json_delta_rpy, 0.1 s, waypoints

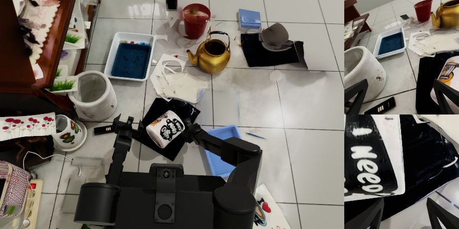R 480 -87 86, 53 42 -73, 62 -78 0, 64. L 444 210 300, 93 -4 -36, -15 -95 -29, 99. Camera -50 -24 1438, 42 2 -91, 4 -100 0

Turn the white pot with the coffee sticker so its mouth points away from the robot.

{"right": {"position": {"x": 67.1, "y": 35.9, "z": 12.8}, "rotation": {"roll": 0.9, "pitch": -1.4, "yaw": -9.1}, "grip": 0.65}}
